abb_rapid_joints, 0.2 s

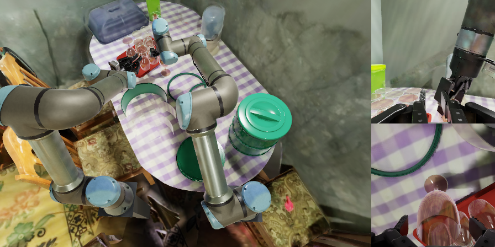R joints 111 -40 53 -122 -94 9, 786 130 138, 33 6 -94, -21 98 -1, 88. L joints 86 -69 107 -38 -241 1, 695 255 222, 84 -55 0, -55 -84 0, 26. Camera -140 -28 1071, 46 1 -89, 3 -100 0
T_ROB_R: MoveAbsJ [111.2,-40.5,52.9,-122.4,-93.9,9.4], vmax, fine, tool0;
T_ROB_R: g_MoveTo 87.6;
T_ROB_L: MoveAbsJ [86.3,-68.7,106.6,-37.6,-241.1,1.0], vmax, fine, tool0;
T_ROB_L: g_MoveTo 26.0;

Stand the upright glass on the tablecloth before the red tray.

T_ROB_R: MoveAbsJ [111.2,-42.0,49.4,-117.6,-93.9,9.4], vmax, fine, tool0;
T_ROB_R: g_MoveTo 87.1;
T_ROB_L: g_MoveTo 26.7;
